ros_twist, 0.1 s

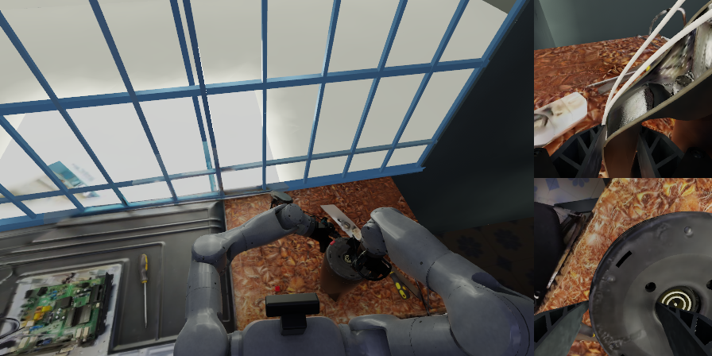R 233 -258 215, 0 -1 -100, 80 60 -1, 56. L 385 -257 85, -17 -85 -50, -98 19 0, 23. Camera -99 68 1090, 63 -4 -77, -6 -100 1

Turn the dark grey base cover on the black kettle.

right_twist: {linear: {x: 0.004, y: -0.004, z: 0.000}, angular: {x: 0.02, y: 0.01, z: 0.19}}
right_gripper: {position: 0.015}
left_twist: {linear: {x: 0.000, y: 0.000, z: 0.000}, angular: {x: 0.00, y: 0.00, z: 0.00}}
left_gripper: {position: 0.000}
